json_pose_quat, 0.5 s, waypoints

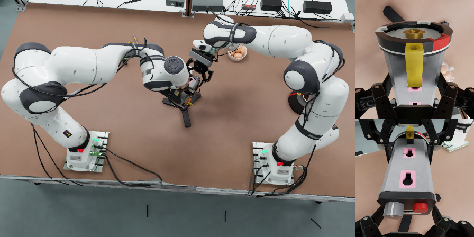R 326 -43 196, -59 38 -71, 52 85 2, 88. L 252 1 237, 23 -13 -96, 52 85 1, 75. Camera -302 10 1276, 36 1 -93, 6 -100 1
{"right": {"position": [0.326, -0.043, 0.196], "rotation": [0.362, -0.248, -0.892, -0.110], "gripper": 0.088}, "left": {"position": [0.252, 0.001, 0.237], "rotation": [0.131, 0.270, 0.954, -0.029], "gripper": 0.075}}

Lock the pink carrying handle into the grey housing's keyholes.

{"right": {"position": [0.353, -0.060, 0.231], "rotation": [0.363, -0.247, -0.892, -0.108]}, "left": {"position": [0.243, 0.008, 0.211], "rotation": [0.103, 0.276, 0.955, -0.025], "gripper": 0.035}}
